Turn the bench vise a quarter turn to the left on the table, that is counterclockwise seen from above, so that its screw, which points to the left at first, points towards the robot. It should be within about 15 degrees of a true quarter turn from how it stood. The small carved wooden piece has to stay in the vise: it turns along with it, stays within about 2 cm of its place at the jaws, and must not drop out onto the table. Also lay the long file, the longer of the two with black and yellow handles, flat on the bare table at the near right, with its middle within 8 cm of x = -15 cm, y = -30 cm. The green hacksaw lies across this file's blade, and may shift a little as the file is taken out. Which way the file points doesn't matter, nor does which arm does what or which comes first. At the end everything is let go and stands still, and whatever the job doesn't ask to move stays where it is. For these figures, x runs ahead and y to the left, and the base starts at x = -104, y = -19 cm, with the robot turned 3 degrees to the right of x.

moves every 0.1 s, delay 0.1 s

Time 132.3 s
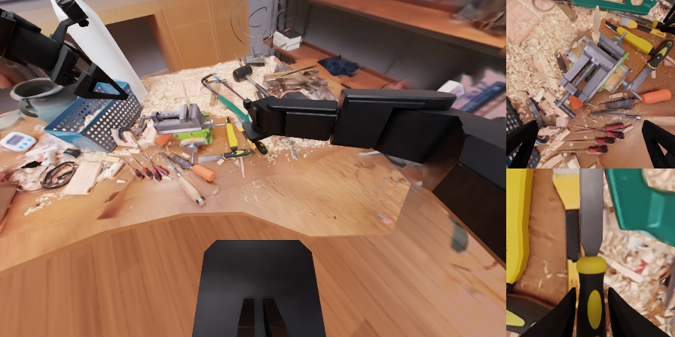C560 R504614345488597523589500545030e576546308 L418556339535585539574500433100e373542251

R518493470 Le494479495
R518496480 L495500497
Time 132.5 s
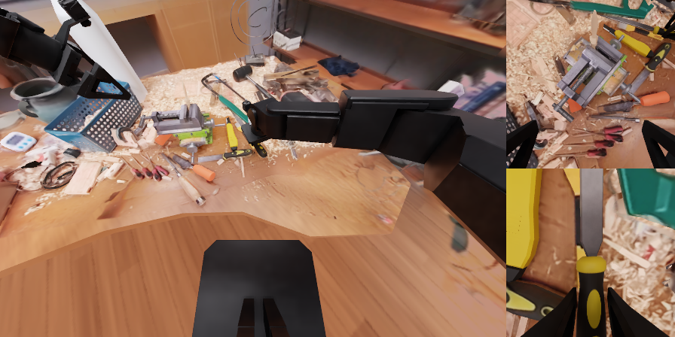C560 R505612339488597523589500545029e579546307 L418557338535585539574500433100e372539251

R520497479
R520496473 L502500500
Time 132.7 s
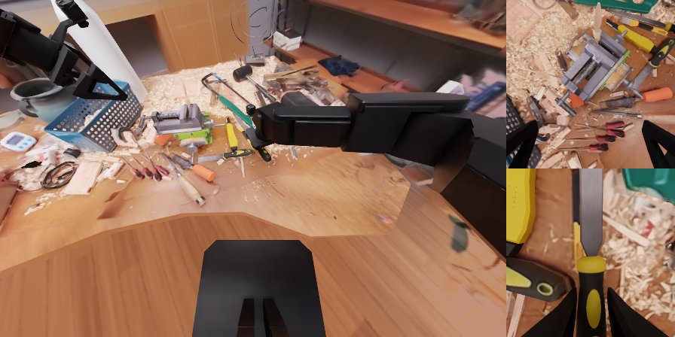C560 R507612336489597524589499545029e582546306 L417557338534586539574501433100e372538250

R518497477 L502501500e495480496
R519498476 Le495477496
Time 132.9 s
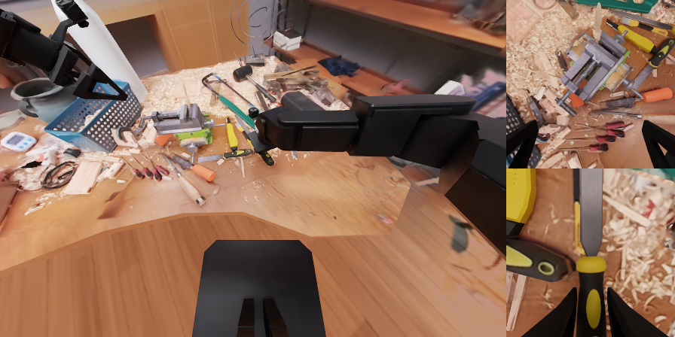C560 R510612330488597523589500545028e584547305 L419557339537584539574499433100e371536250

R520496472e523506489 L494500498
R518497476e522505490
